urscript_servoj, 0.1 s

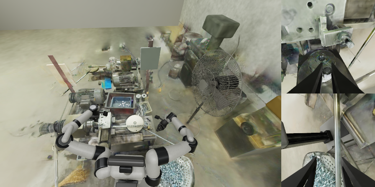R joints -62 62 -68 -89 37 41 -81, 361 -241 211, -36 57 -74, 68 -37 -63, 41. L joints 26 126 49 -119 25 31 -95, 399 363 292, -29 16 -94, -95 -16 26, 14. Camera -114 -61 1286, 66 0 -75, 2 -100 2
servoj([-1.0835, 1.0761, -1.1864, -1.5509, 0.6502, 0.7239, -1.4193]) # right
rq_move(139) # right
servoj([0.4573, 2.2062, 0.8501, -2.0757, 0.4424, 0.5437, -1.6565]) # left
rq_move(215) # left

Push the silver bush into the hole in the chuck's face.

servoj([-1.0325, 1.0290, -1.1561, -1.4595, 0.5983, 0.6671, -1.4536]) # right
rq_move(135) # right
servoj([0.4631, 2.2389, 0.8515, -2.0623, 0.4402, 0.5354, -1.6355]) # left
rq_move(255) # left
